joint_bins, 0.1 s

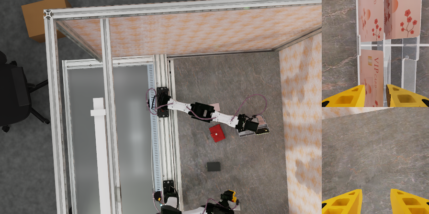R joints -7 78 46 -7 -21 1, 388 -292 162, 76 27 -59, 15 -96 -24, 31. L joints -15 131 109 -47 -3 -28, 502 139 61, 35 -6 -94, 14 -98 12, 23. Camera -54 286 2000, 2 -1 -100, 100 -7 2

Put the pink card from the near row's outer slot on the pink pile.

128 128 128 128 128 128 87 128 128 128 128 128 128 63
